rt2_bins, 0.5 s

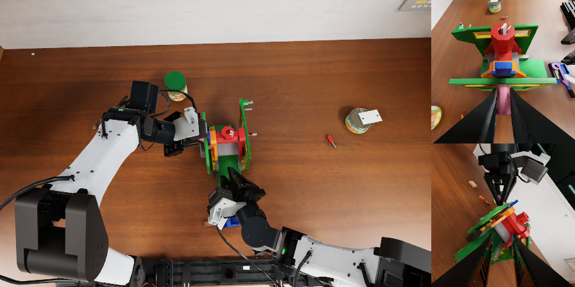R 232 0 133, 90 39 -20, 41 -57 72, 31. L 336 75 125, 9 -72 -69, -100 -8 -5, 18. Camera 67 31 785, 36 0 -93, -2 -100 -1

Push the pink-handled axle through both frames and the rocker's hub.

0 128 128 128 128 128 128 173 128 127 128 126 129 129 155
